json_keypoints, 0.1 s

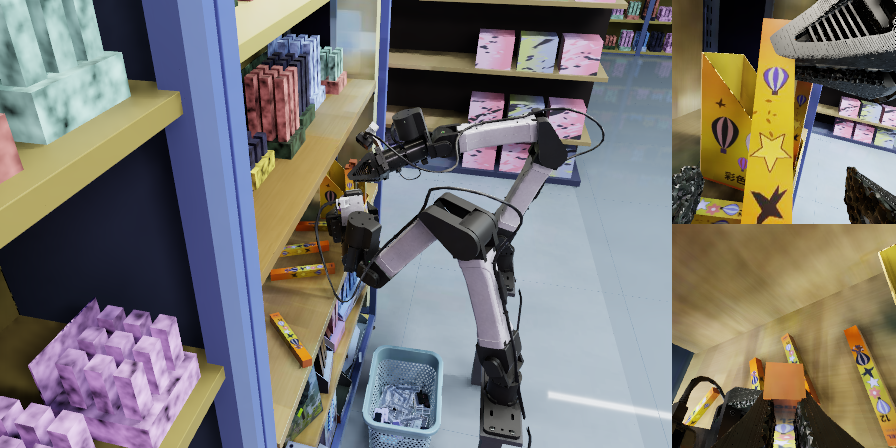R 400 -126 169, 85 41 -33, 11 -76 -65, 12. L 388 -81 106, 25 -96 11, -96 -23 13, 78. Camera 147 1055 783, 21 -82 -53, -97 -24 0
{"right": {"points": [298.8, -175.9, 208.9, 398.7, -114.3, 179.1, 402.3, -138.4, 158.5]}, "left": {"points": [358.2, 34.4, 92.8, 340.9, -92.5, 112.4, 434.9, -69.8, 99.3]}}

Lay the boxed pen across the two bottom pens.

{"right": {"points": [301.2, -174.1, 198.4, 400.3, -115.2, 163.0, 402.4, -133.1, 147.2]}, "left": {"points": [361.8, 33.0, 100.6, 341.5, -93.6, 120.0, 437.0, -72.2, 109.4]}}
